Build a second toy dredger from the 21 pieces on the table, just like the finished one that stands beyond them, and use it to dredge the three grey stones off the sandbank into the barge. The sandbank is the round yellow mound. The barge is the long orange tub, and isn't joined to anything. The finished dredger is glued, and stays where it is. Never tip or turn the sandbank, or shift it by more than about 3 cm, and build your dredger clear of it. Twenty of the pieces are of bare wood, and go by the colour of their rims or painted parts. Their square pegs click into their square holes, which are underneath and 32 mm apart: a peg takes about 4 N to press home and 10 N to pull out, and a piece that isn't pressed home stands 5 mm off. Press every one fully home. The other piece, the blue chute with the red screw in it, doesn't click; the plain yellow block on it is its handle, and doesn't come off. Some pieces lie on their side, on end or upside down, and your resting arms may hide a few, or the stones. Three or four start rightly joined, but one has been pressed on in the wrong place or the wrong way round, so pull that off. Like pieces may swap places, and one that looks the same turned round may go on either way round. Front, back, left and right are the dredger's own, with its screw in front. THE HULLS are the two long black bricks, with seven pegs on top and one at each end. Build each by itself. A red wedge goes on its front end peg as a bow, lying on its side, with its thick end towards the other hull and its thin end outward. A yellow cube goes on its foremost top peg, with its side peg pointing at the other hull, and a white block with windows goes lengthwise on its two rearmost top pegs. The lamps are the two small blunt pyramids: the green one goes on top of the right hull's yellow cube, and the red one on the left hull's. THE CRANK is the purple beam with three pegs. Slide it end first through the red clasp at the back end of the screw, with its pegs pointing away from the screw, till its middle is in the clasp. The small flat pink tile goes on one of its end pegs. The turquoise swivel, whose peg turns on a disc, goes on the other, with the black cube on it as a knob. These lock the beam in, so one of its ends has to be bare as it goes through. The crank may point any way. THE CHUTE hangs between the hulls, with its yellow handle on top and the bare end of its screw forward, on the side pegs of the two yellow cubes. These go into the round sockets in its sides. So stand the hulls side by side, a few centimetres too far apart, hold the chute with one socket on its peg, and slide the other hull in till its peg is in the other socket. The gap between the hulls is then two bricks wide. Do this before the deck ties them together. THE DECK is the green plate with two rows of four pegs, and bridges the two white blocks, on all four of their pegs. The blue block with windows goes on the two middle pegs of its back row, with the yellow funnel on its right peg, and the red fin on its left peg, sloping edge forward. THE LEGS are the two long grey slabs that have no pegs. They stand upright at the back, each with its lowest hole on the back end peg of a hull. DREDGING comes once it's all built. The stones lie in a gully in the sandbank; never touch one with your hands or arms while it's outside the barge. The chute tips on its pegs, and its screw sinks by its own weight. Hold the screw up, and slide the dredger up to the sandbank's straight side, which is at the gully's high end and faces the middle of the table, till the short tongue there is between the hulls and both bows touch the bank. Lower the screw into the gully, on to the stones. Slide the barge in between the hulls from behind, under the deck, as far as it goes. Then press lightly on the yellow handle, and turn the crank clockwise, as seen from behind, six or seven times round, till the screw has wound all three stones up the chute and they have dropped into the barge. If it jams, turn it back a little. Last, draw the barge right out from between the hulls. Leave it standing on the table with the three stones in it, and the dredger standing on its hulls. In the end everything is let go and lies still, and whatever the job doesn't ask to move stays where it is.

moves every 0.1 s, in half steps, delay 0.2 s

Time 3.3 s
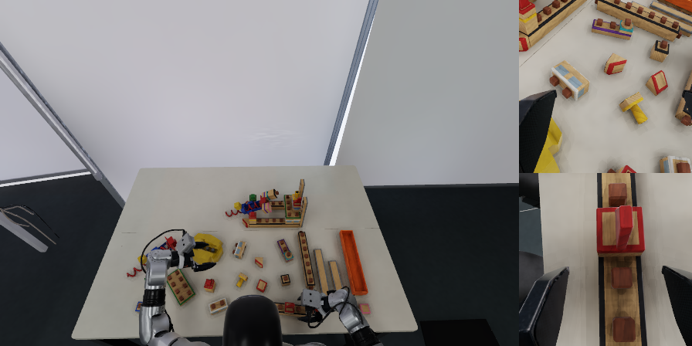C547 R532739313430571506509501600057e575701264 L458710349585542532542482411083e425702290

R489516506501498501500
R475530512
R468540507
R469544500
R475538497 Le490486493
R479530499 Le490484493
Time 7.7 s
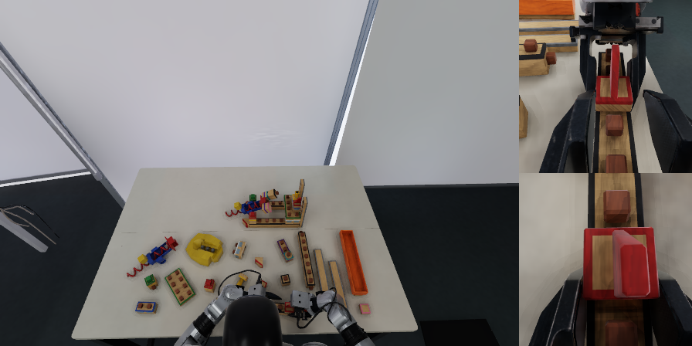C547 R524747314430571505507500600031e572707268 L519734314596525491491498400031e445726281

L530514501
L525512500
L516508501
L507506501
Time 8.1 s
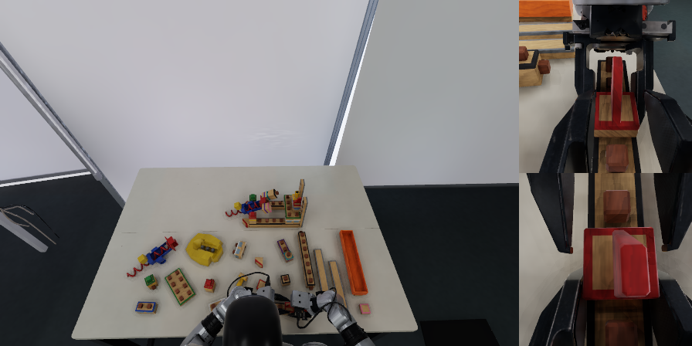C547 R524747314430571505507500600031e572707268 L526736313596526492492499400031e449727282

L501502504500500500469
L501500501500500500469
L501502501500500500484
L500500500500502500495
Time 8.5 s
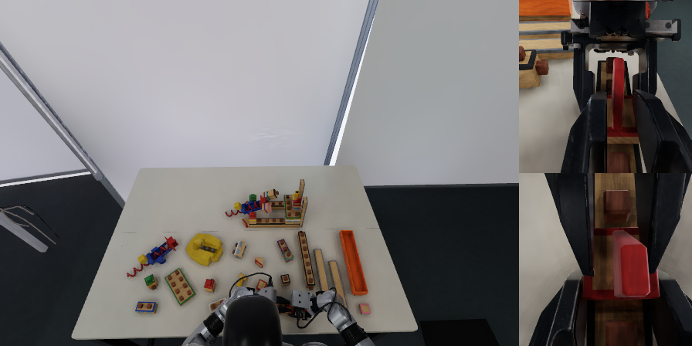C547 R524747314430571505507500600031e572707268 L527737313596526492492499400011e450727283

L500500500500502500495
L501500501500500500495
R506510494494502497490 L506486500501500496495
R511520489490504493490 L508472500506502491495
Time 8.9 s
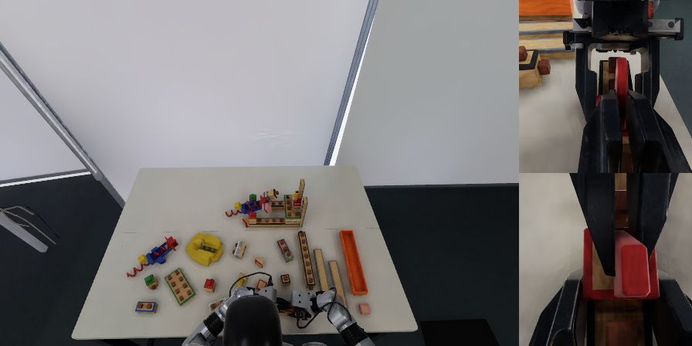C547 R524747314430571505507500600031e572707268 L527737314596526492492500400005e450727283

R515528484487506490490 L516448498507504484495
R514526486489504492490 L516450498507504484495
R514524486490504493490 L514452500508504483495
R513522487490504493490 L514452500508504483495
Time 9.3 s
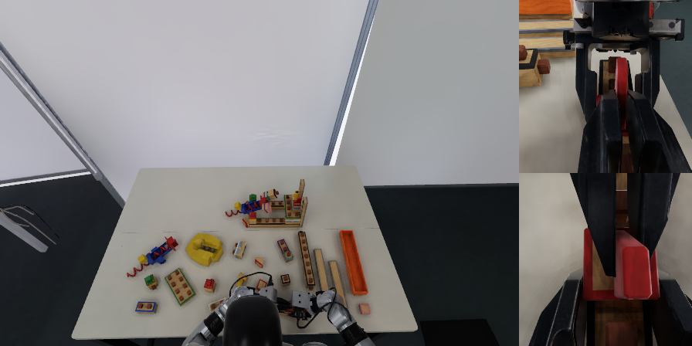C547 R524747314430571505507500600031e572707268 L527737314596527492492499400005e450727283

R513522487490504493490 L514454500508504483495
R513522487490504493490 L514454500508504483495
R513522487490504493490 L513454498508504483495
R513522487490504493490 L513454498508504483495
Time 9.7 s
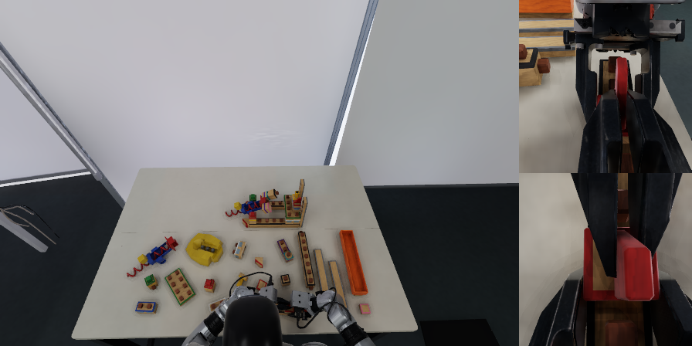C547 R524747314430571505507500600031e572707268 L527737314596528492492498400005e451727283

R513522487490504493490 L513456498510504484495
R514522486490504493490 L513460498510504484495
R514524486490506493490 L513464496508504486495
R515524484489506492490 L513466496507504487495
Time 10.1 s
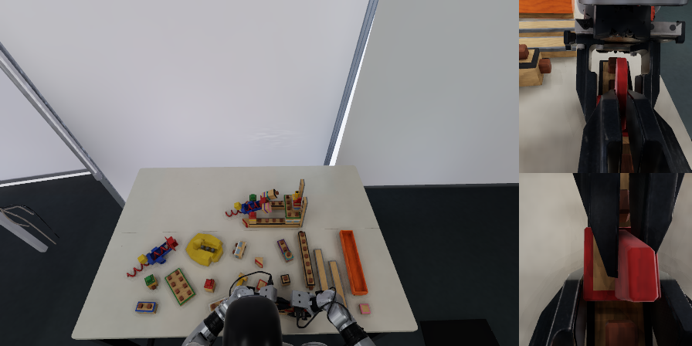C547 R524747315430571505506499600031e572707268 L527737314596527492492498400005e451727283

R515524484489506492490 L513466496508504489495
R514524483487506493490 L507482496506504494495
R500500500500500500490 L500500500500500500495
R500500500500500500490
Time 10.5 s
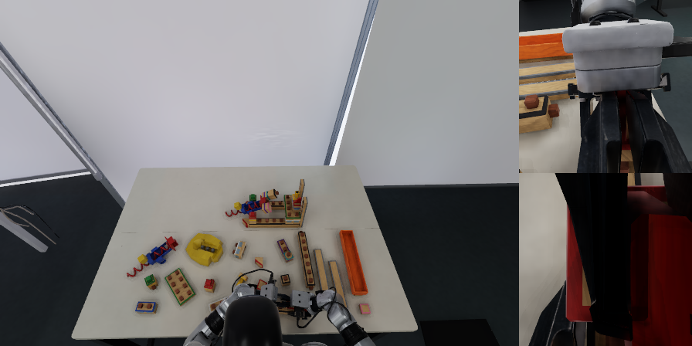C547 R524747315430571506507498600031e572707268 L530727314598515491489506401006e452727284

R501502496
R503508491 L500508497
R503510491493502499490 L500510497
R503510491493502499490 L500512497
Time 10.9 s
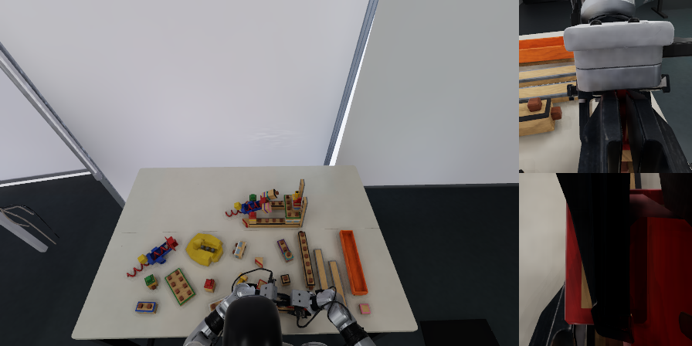C547 R524746316429570507506496600031e572707268 L530726314599514491490507401005e452727284

R504512490493502499490 L500512497
R504516490493502499490 L479520496
R504520490493502499490 L458526498
R507522490493504496490 L419524502494494503495
R517522494491506492490 L390524509490488504495
R516518496493506493490 L366524508483470506495
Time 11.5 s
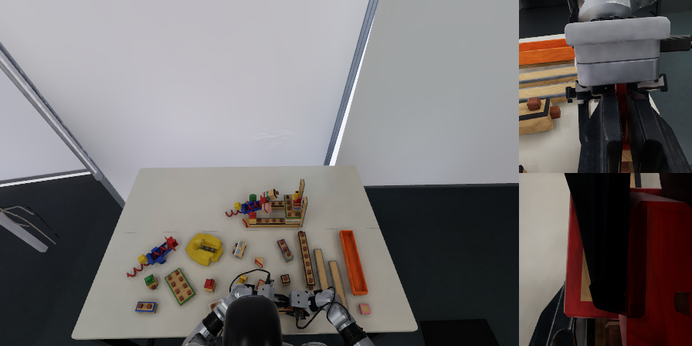C547 R522746315427568506504496600031e572707268 L526725313599511490489509401005e449727282

R514514494493504493490 L353540510470454513495
R511512494494504494490 L342568507456442522495
R511512494494504494490 L343558505459440519495
R513512496494504494490 L342558504461436520495
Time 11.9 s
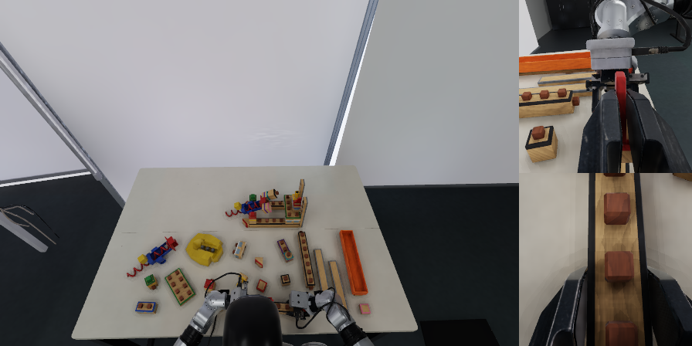C547 R523747315428569506505496600031e572708268 L505719313600500506506508401005e438725269

R513512496494502494490 L339558501462434522495
R511512494494502494490 L337562497462428524495
R511512494494504494490 L337564494462426527495
R513512496494504494490 L336566490462424527495
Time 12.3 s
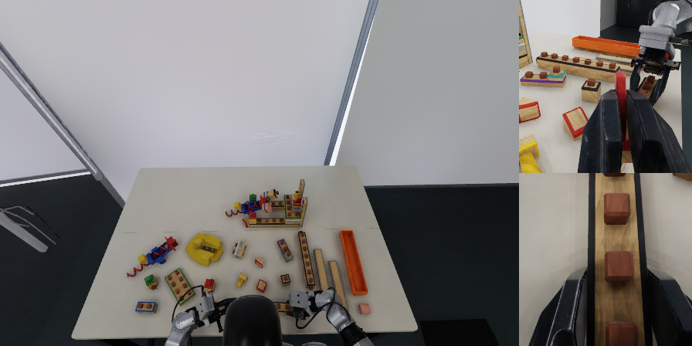C547 R523747315428569506505496600031e572708268 L483719314592499538538498408005e431718249

R513512496494504494490 L336568487462422527495
R511512494494504494490 L334570483462424524495
R511512494494504494490 L336574479459428522495
R511512494494504494490 L334580474459434519495
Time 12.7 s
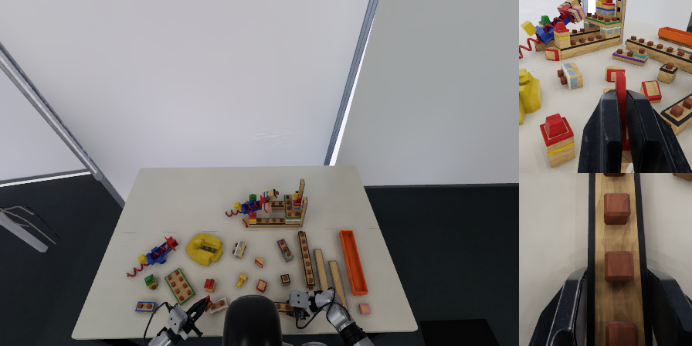C547 R523747315428569506505496600031e572708268 L454718314560506580580498440005e436709233

R513512496494502494490 L333584470458438514495
R513512496494502494490 L346584469458446512495
R513512493494504494490 L357582466459452507495
R513512496494504494490 L382584466459460505495
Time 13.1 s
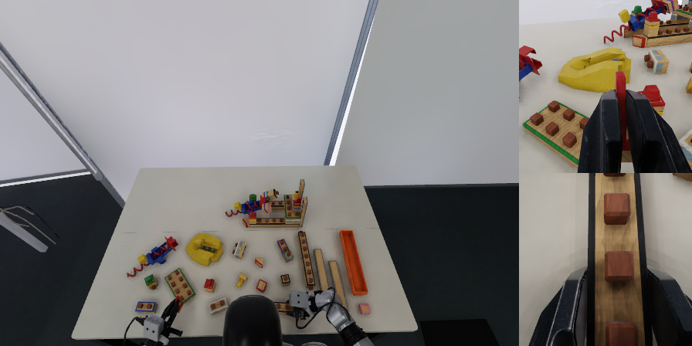C547 R523747315428569506505496600031e572708268 L429720314525509596597501475005e440708229

R513512496494504494490 L399584465459462502495
R513512496494502494490 L433580468459476502495
R511512494494504494490 L457574469459486502495
R511512494494504494490 L470572471459494502495
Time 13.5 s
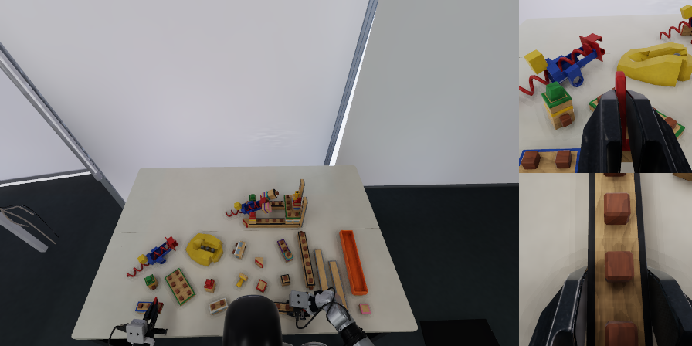C547 R523747315428569506505496600031e572708268 L413722313504510599600502496005e440710230

R511512494494504494490 L476570470460494500495
R513512496494504494490 L476570470460496500495
R513512496494504494490 L477570472460496500495
R513512496494504494490 L483556478467496499495
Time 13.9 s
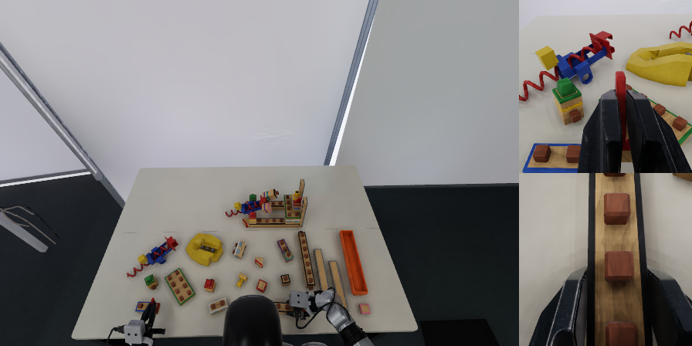C547 R523747315428569506505496600031e572708268 L411723312501512599600502499005e440710230

R511512494494504494490 L490538485479498499495
R511512494494504494490 L493522490487498499495
R513512496494504494490 L496510496494500500495
R513512496494502494490 L500506497
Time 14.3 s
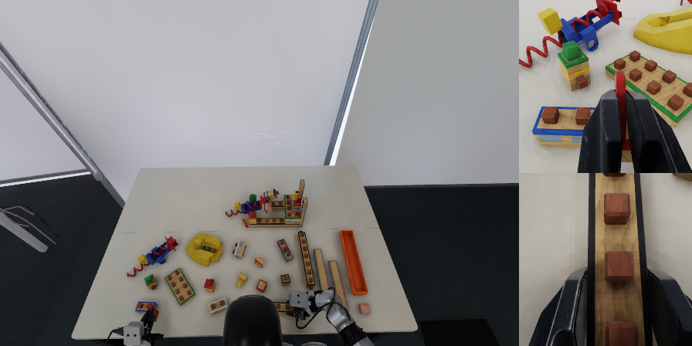C547 R523747315428569506505496600031e572708268 L408730310499525597600502501005e439708230

R513512496494502494490 L499502499
R511512494494504494490
R513512496494504494490
R511512494494504494490
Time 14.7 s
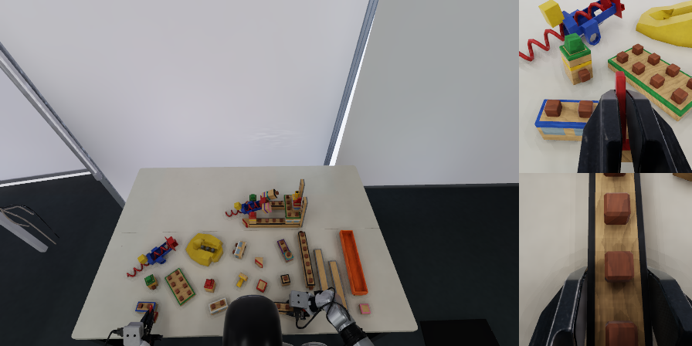C547 R523747315428569506505496600031e572708268 L408731309499527596600502501005e438708230

R511512494494504494490
R511512494494504494490 L500490500516506498495
R513512496494504494490 L499480499530510498495
R513512496494502494490 L497480497545508497495
R513512496494504494490 L497486494549504495495
R511512494494504494490 L499498496544500495495
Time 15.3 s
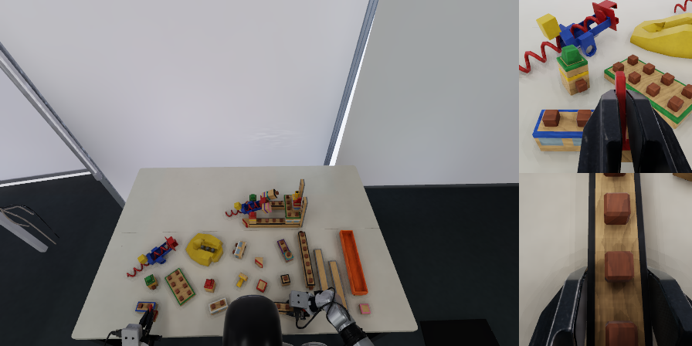C547 R523747315428569506505497600031e572708268 L408730310502520598600501497005e439710231

R511512494494504494490 L504506499534500497495
R513512496494504494490 L504506499520500500495
R513512496494504494490 L504502499508500500495
R511512494494504494490 L504500501
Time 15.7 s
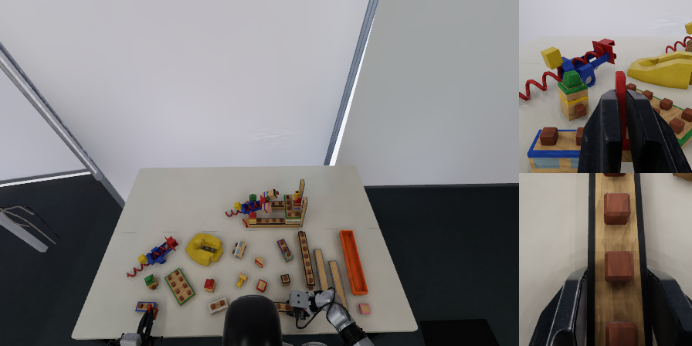C547 R523747315428569506505497600031e572708268 L408729309504493600600500496005e443719238

R511512494494504494490 L506498503
R511512494494504494490 L506498503
R513512496494502494490 L506498503
R513512496494504494490 L506498503
R513512493494504494490 L504498501
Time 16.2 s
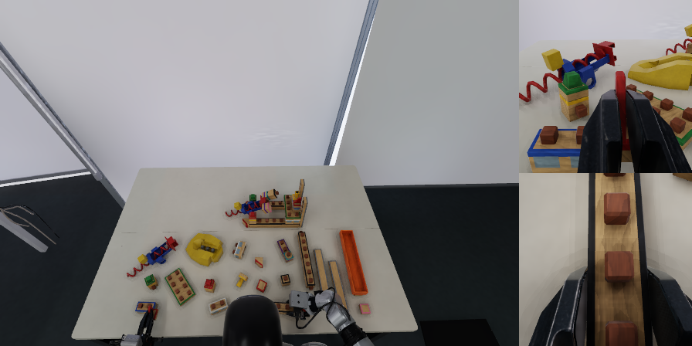C547 R523747315428569506505497600031e572708268 L408729309504491600600501496005e443720239

R511512494494504494490
R513512496494502494490
R513512496494502494490
R511512494494504494490
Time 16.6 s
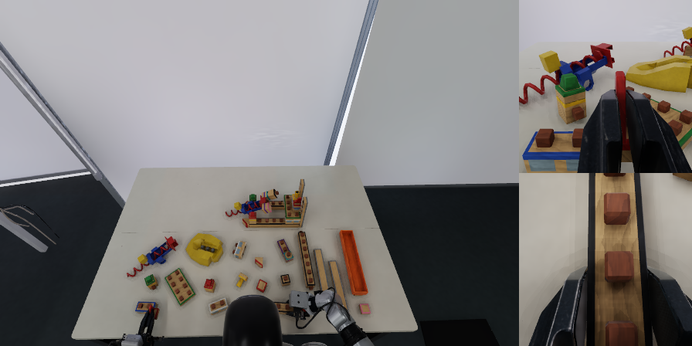C547 R523747315428569506505496600031e572708268 L409729309504490599600500496005e443720239

R513512496494504494490
R513512496494504494490 L490502510
R511512494494504494490 L479502519
R513512496494504494490 L469504526
R513512496494504494490 L465504527
R511512494494504494490 L465504524
R511512494494504494490 L468504521
